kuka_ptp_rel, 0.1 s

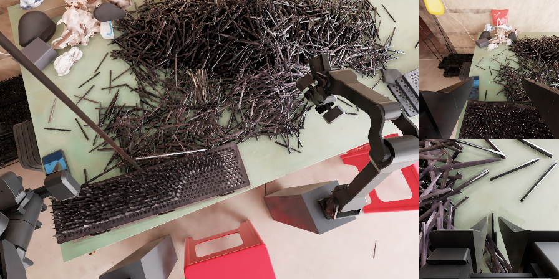R joints -12 113 72 -43 16 65, 354 -484 13, 4 -30 -95, -98 -21 2, 21. L joints 0 69 75 -43 1 -1, 355 356 303, 80 -2 -61, -1 -100 2, 86. Camera 165 17 844, 23 -9 -97, -35 -94 0

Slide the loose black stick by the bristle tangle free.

R: PTP_REL {A1 -0.01, A2 -0.07, A3 -0.09, A4 0.02, A5 0.00, A6 -0.01}
